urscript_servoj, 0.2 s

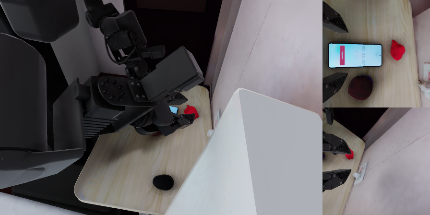R joints 10 -61 -7 -122 -82 50 11, 419 -192 248, 44 70 -56, 54 -71 -45, 35. L joints 6 17 -36 -124 81 54 87, 266 40 72, 37 -1 -93, -4 -100 -1, 88. Camera 427 -499 553, -15 70 -69, 98 22 0
servoj([0.1717, -1.0564, -0.1170, -2.1362, -1.4309, 0.8771, 0.1859]) # right
rq_move(172) # right
servoj([0.1110, 0.3034, -0.6284, -2.1595, 1.4202, 0.9395, 1.5152]) # left
rq_move(46) # left

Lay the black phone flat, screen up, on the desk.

rq_move(169) # right
servoj([0.1422, 0.3401, -0.6540, -2.2561, 1.3692, 0.9152, 1.5147]) # left
